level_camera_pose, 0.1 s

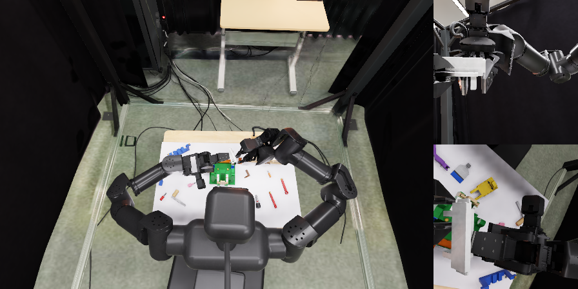R 116 1048 466, -60 78 -16, -41 -13 90, 20. L 60 1048 482, 94 -32 9, 29 92 26, 4. Camera 1337, 1 89 46, 100 -1 0
R529762366440578484459487590020 L515762371594468509529592526004

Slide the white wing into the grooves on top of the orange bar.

R529763366440578484459487590021 L515762371594468509529592526000
